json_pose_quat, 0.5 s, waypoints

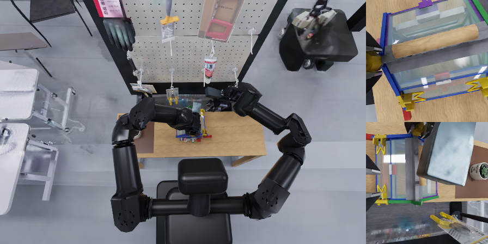R 496 -112 312, -1 50 -87, 100 3 0, 25. L 364 -14 235, 0 0 -100, -17 -99 0, 27. Camera 63 48 1354, 32 -1 -95, -3 -100 0
{"right": {"position": [0.496, -0.112, 0.312], "rotation": [0.186, -0.673, -0.693, -0.181], "gripper": 0.025}, "left": {"position": [0.364, -0.014, 0.235], "rotation": [0.002, -0.997, 0.083, 0.002], "gripper": 0.027}}

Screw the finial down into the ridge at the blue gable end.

{"right": {"gripper": 0.026}, "left": {"position": [0.364, -0.015, 0.235], "rotation": [0.004, -0.990, 0.143, 0.004], "gripper": 0.022}}
